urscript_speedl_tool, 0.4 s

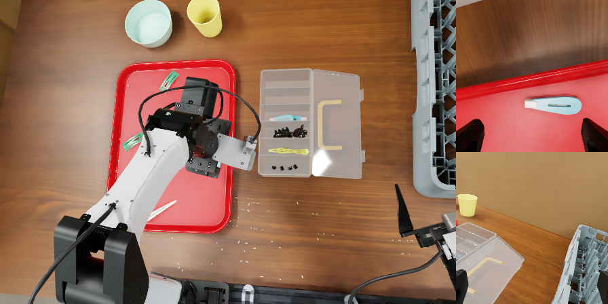R 201 663 77, -29 2 96, 93 -22 29, 94. L -175 808 170, 8 100 6, -26 7 -96, 71. Camera 869, -18 96 20, 98 18 0

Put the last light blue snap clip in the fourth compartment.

speedl(in_tool([0.000, 0.000, 0.000, 0.00, 0.00, 0.00]), a=5) # right
rq_move(0) # right
speedl(in_tool([-0.014, 0.020, 0.021, 0.01, 0.00, 0.01]), a=5) # left
rq_move(60) # left
